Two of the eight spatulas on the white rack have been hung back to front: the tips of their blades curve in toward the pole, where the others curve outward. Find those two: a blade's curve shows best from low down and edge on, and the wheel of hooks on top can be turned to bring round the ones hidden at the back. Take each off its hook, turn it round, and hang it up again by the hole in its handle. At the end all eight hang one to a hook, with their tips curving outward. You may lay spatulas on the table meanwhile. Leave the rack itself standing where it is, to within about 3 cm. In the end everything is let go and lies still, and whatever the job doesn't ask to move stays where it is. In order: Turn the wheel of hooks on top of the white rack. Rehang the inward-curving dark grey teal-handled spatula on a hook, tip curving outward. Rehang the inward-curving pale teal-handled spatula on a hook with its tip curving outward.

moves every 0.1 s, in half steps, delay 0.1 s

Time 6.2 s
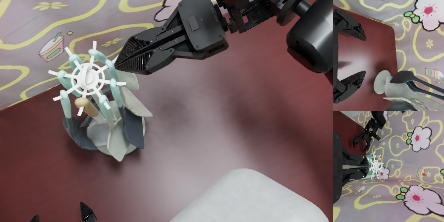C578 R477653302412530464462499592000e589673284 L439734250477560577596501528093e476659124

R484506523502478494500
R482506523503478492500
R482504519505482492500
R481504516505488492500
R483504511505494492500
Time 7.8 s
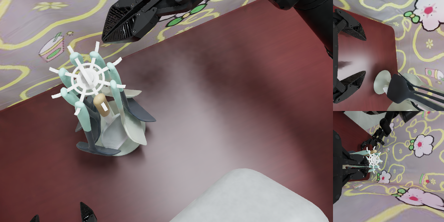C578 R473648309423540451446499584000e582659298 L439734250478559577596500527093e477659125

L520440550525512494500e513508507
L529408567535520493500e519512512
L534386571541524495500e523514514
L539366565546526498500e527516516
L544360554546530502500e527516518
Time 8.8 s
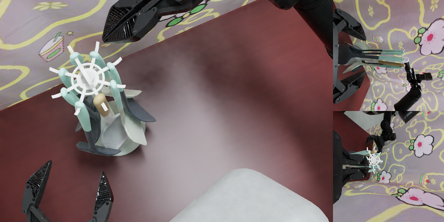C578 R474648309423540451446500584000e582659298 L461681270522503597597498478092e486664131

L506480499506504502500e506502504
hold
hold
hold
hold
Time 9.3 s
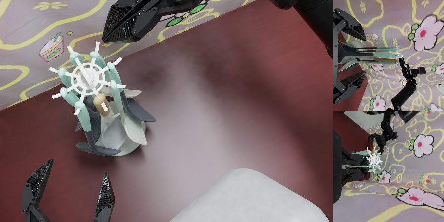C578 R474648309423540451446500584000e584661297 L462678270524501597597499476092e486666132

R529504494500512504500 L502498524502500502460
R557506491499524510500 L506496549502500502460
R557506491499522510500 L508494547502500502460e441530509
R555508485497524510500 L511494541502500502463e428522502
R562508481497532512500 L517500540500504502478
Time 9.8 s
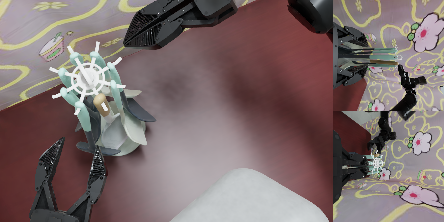C578 R484649307413534464460498592000e593668287 L462677278522500597597501478048e480671135

R543510488497522508500 L512500525500504500487
R524508478497522510500 L508498525500502500488e449512506
R517506465497530514500 L509502531500500500491e435512509
R504510448497532514500 L512502521500502502466
R488510451497528512500 L507502507500502500469
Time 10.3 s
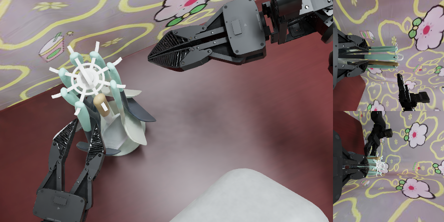C578 R490651301404524487486497599000e598680268 L464677285524500597597501476021e468674137

R484506456497520510500 L502502500500500500479e466494493
R485504465498516506500 L502502500500500500482e460492493
R486502473498514504500 L504502498500502500482
R486500475500510506500 L502502498500502500482
R490502481500508504500
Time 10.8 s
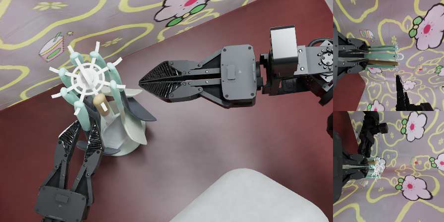C578 R486651293402518501500498600000e595688252 L464677285524500597597501476018e463674136

R491504483498506502500
R493502487498506502500e516498481 Le482494497
R493502489500506504500e521496484 Le480494496
R497502490
R495504488498504502500
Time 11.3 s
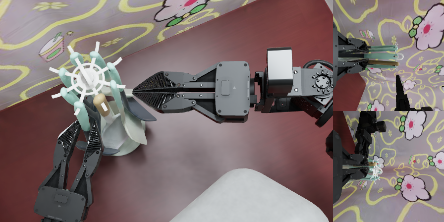C578 R484652290401516505505499600000e597688246 L464677285524500597597502476018e461673136

R495502492500506502500
R497500494e513496493
R498498496e512496503
hold
hold
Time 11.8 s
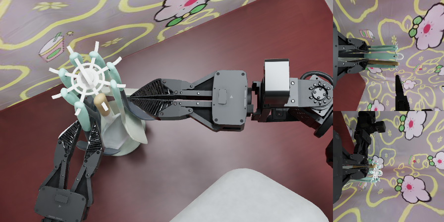C578 R483652288401515507507499600000e598688244 L464677285524500597597501476018e461672135

hold
L499492488500500498490e509492491
L496472457504504494490e525468468
L491444421509506493490e545440444
L487428397510506497490e556412430
L491424391508508501490e558398433
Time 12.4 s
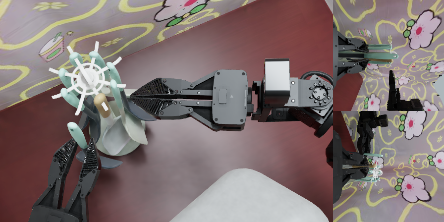C578 R483652288401515507507499600000e598688244 L464667271529493595596498471018e467664128

L498436405503510506490e549404446
L499458440501506506490e531434468
L498482474e513470487
L499496494
L500496500
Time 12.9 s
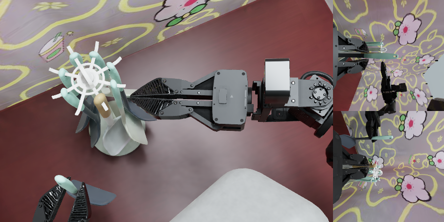C578 R483652288401515507507499600000e598688244 L464659258534492594594501466018e474649119

L500496500
L500496500
L500496500
L500496500
L500496500
L500496500
L500496500
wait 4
R478504502
R453508504
R457508504498498498500
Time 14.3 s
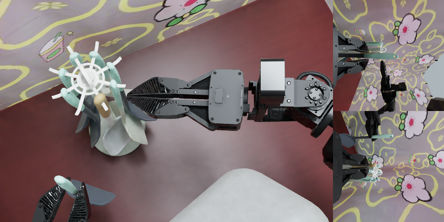C578 R479653289402515508508499600000e597688247 L464658258534492594594501466018e475649119

R474504504498496496500
R493500513501488490500e492486572
R506498521501482486500e502472596
R511496535503480484500
R509494537503478484500
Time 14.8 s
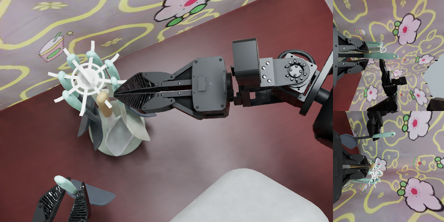C578 R478654291403525495495500600000e594684263 L464658258534492594594501466018e475649119

R505496537503476488500
R501496534501476492500
R497502534500476496500
R495502534500476498500
R493506532500476498500
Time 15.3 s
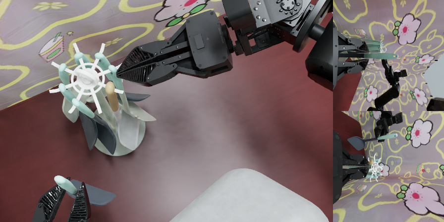C578 R478653299408530474472499596000e596673281 L464658258534492594594501466018e475649119

R490504529500476498500
R486504527500476496500
R482504527500476496500
R480504524502478494500
R476504522505478490500
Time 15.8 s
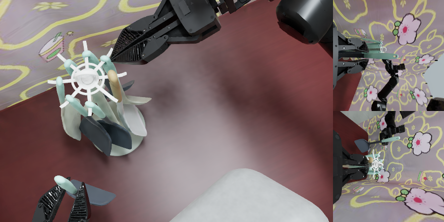C578 R475654305417533455452499588000e592665291 L464658258534492594594501466018e475649119

R476502518507486489500
R477502516507494489500
R479502508505496490500
R481504506505498492500
R496492506
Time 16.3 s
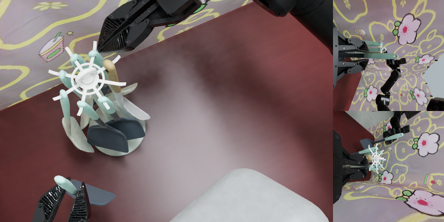C578 R470655308423542451446499584000e585658298 L464658258534492594594501466018e475649119

R509478509
R531468511498500502514
R549466510496498506508
R562486501493496509523
R569506494491496513518
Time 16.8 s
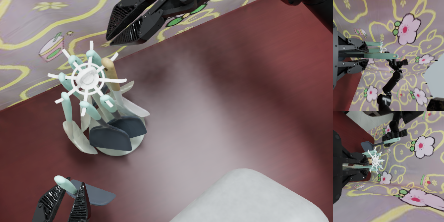C578 R478649309423538449444499583011e589657298 L464658258534492594594501466018e475649119

R573520488487496513514
R547516494491498507505
R544514484491498507518
R553510468491494511518
R559518467489496511513
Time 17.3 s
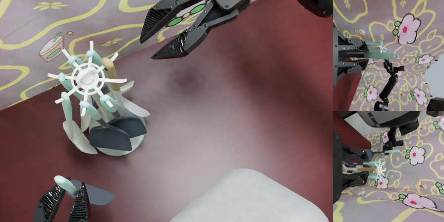C578 R493651305422525443441500581037e601663288 L464658258534492594594501466018e475649119

R552518458489496511505
R547516446491496511500
R543516443491496509500
R539514441491496509500
R533514437491496509500
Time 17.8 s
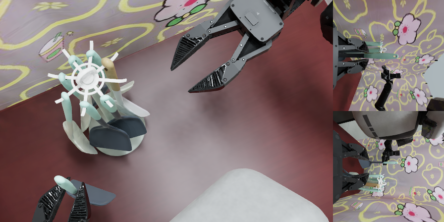C578 R504654292422513439438499579041e611669274 L464658258534492594594501466018e475649119

R531514436491496507500
R522510456494496505500
R517508463496498506500
R515506463496498506500
R515506465494498503500
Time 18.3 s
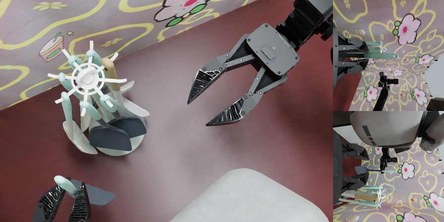C578 R509656280423505436436499577041e617672263 L464658258534492594594501466018e475649119

R512504471496498504500
R510504477
R507504483498498502500
R507502487
R507502487498498502500
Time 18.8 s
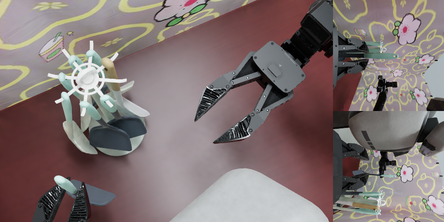C578 R512657275424502436436500576041e619672257 L464658258534492594594501466018e475649119

R505500488
R505502488e513492493
R505502488498500502500e515490491
R505504490
R502502496
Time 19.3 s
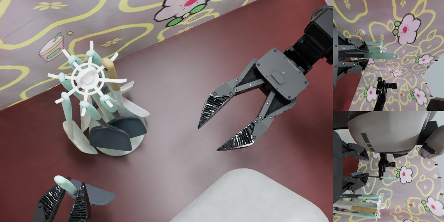C578 R513657272424500435435500576041e621672255 L464658258534492594594501466018e475649119

hold
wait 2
L510502503502504500490e500508504
L537510515502512496490e495532516
L570520528505524490490e489560531
L603522535509534489490e482582547
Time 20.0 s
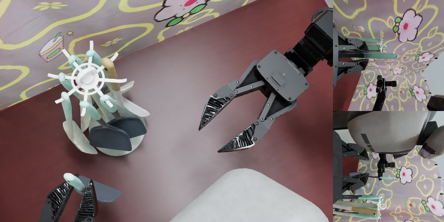C578 R513657272424500435435500576041e621672254 L471660261542489590591500458018e473656123

L627522537509542491490e477590558
L642518532509548491490e474586566
L637512521508546495490e474576566
L615510512506540499490e477558556
L574504502504526500490e485534537
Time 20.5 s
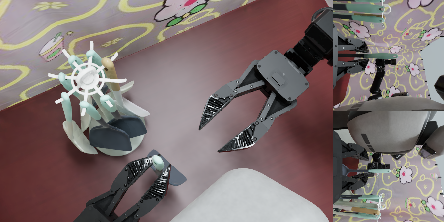C578 R513657272424500435435500576041e621672254 L503665266571481567569499427018e469673135

L530502500502510500490e493514515
L508504501
L502504500
hold
hold
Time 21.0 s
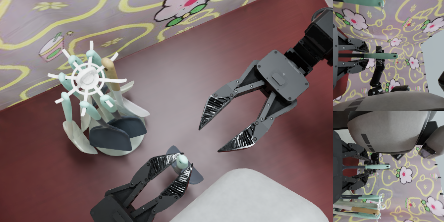C578 R513657272424500435435500576041e621672254 L507665266574480564565500424018e467676139

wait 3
R481500484502500502500
R464500471
R465498467
R472498474
R478498478
R482500480
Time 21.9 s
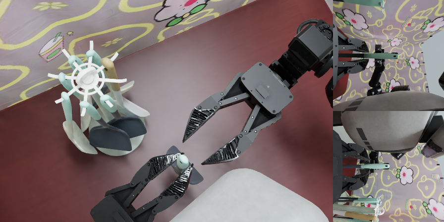C578 R506657267424500435435499576041e619673254 L507665266574481564565500424018e467676139

R487500487
R489500489
R489498491
R489498489
R491500491
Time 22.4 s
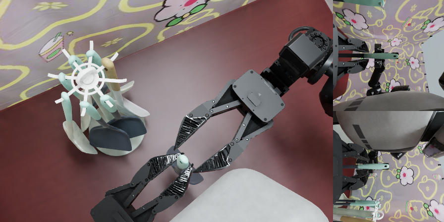C578 R503657264424500435435499576041e618674254 L507665266574481564565500424018e467676139

R491500491
R489500491
R493498491
R496498496502500500460
R498500498502500500460
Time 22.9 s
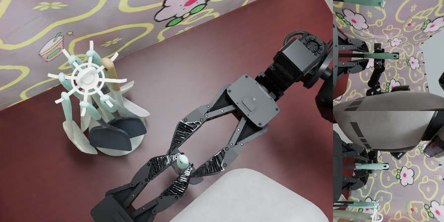C578 R501657262424500435435499576031e617675254 L507665266574481564565500424018e467676139

R500500500502500500469
R500500500500500500482
R498500500500500500482
R498500500500500500482
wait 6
L502500500500500500523
L502500500500500500523
L500500500500500500521
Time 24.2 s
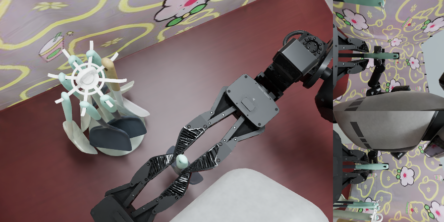C578 R501657262424500435435499576019e617675254 L508665266574481564565500424032e467676139

L498500500500500500509
hold
hold
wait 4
R519500518
R537500535502502500490
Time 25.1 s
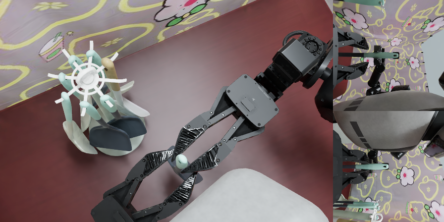C578 R502657263424500434434498576019e618675254 L507665266575481564565500424040e466676139

R524506548502514496490 Le474498498
R502510546501524492490 Le468496497
R484512543501532488490
R476512542503536488490
R475512540503536488490
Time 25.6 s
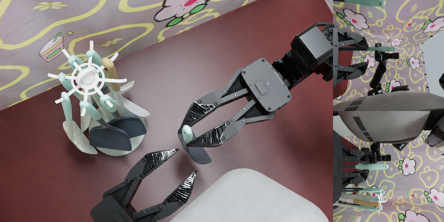C578 R502659276412507453453500588019e621673251 L507665266574481564565500424040e463676138

R475512540503536488490
R475512540503536488490 Le482498500
R473510540503536488490e489514483 Le482498500
R484506519502520494490e491512491
R485500517502516496490
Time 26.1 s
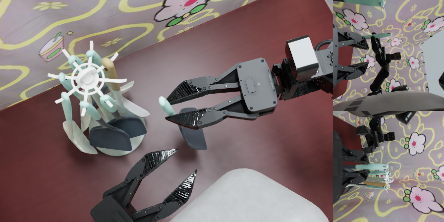C578 R496662285403517481481501598019e621674246 L507665266574481564565500424040e461676138

R484508527501522492490
R482504523502520494490
R489498509502510496490
R491500507500510496490
R491502513502512496490
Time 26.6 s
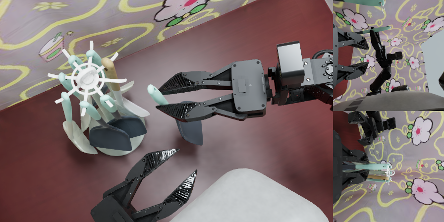C578 R493664291403523496497501600019e619675247 L507665266574481564565500424040e461676138

R489500511502510498490
R491502509500508498490
R491500507500508498490
R493500507500508498490e503496510
R492500505500506498490e505494510
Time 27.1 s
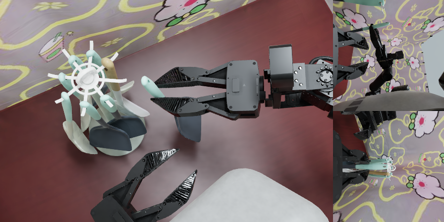C578 R491664294403525505505501600019e618676248 L507665266574481564565500424040e461676139

R494502505502506498490
R496500502
hold
hold
hold
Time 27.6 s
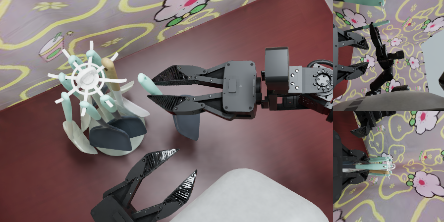C578 R490664295404526508508499600019e618676249 L507665266574481564565500424040e462675137

L490504505498494500500e504496494
L462512519494478501500e513486483
L423526528490460503500e525470466
L392536525486446505500e534456455
L368546515483438507500e538446449
L362544497483438509500e538440451
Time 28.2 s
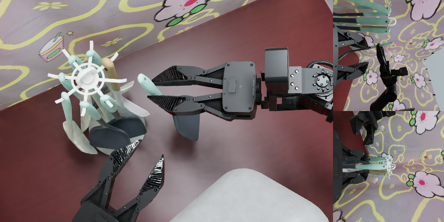C578 R490664295404526508508500600019e618676249 L486671273545489589589497454040e466668131

L369542483483444511500e534440457
L394532475485456509500e527450466
L436520479491474507500e518466479
L475508488496490504500e509484491
L494502496
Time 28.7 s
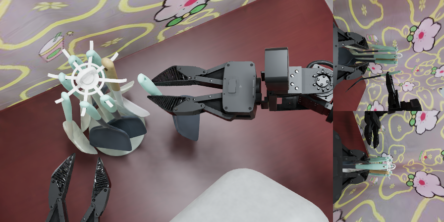C578 R490664295404526508508500600019e618676249 L463678270515500599599500485040e472658124

hold
hold
hold
R488504501
R478506500498500500490
R482504499
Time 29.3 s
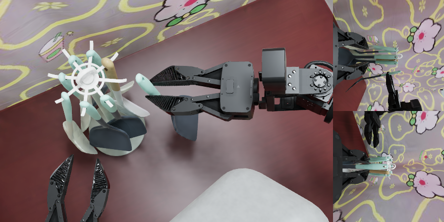C578 R488665295404526508508500600019e617676250 L463678270515500599599500485040e473658123

R488502499
R490504501
R488504503e500494518
R486504501e500494518
R488506499
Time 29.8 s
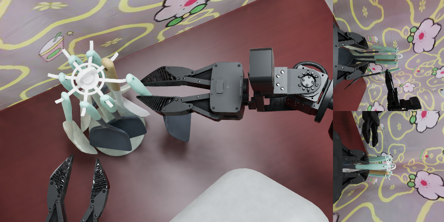C578 R485666295404526508508501600019e615677252 L463678270514500599599500486040e473658123

R490504499
R492502503
R492502503
R492504501
R492502501
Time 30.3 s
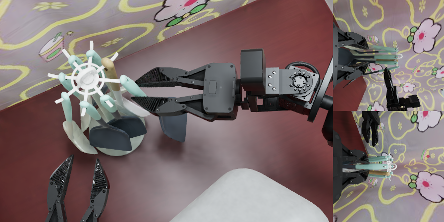C578 R482667295404526508508500600019e615677254 L463678270514500599599500486040e473658123

R496500502e503494510
Re505492510
hold
hold
hold
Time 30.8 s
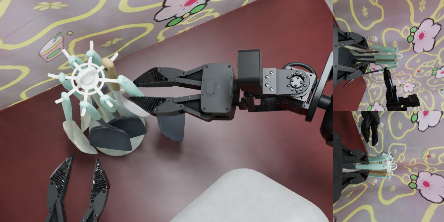C578 R482668295404526508508501600019e615677255 L463678270514500599599500486040e473658123

R488504501500498502490
R478508502501498506490
R478508504500490506490
R484508505498482504490
R491504515502474504490
R495502516502468504490
